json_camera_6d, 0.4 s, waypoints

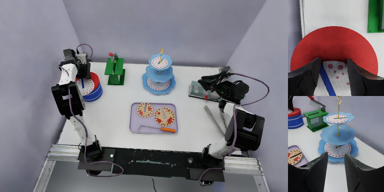R 327 -95 854, -75 -61 26, 66 -61 44, 31. L -393 -131 1021, 3 -7 100, 100 6 -3, 50. Camera 921, 1 -56 -83
{"right": {"position": [0.327, -0.095, 0.854], "rotation": [0.107, -0.496, -0.862, 0.658, -0.614, 0.435], "gripper": 0.031}, "left": {"position": [-0.393, -0.131, 1.021], "rotation": [0.054, -0.996, -0.069, 0.998, 0.056, -0.027], "gripper": 0.050}}

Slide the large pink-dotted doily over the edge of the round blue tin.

{"right": {"position": [0.326, -0.095, 0.854], "rotation": [0.107, -0.496, -0.862, 0.658, -0.615, 0.435], "gripper": 0.032}, "left": {"position": [-0.393, -0.120, 1.018], "rotation": [0.062, -0.998, -0.028, 0.998, 0.062, -0.019], "gripper": 0.050}}
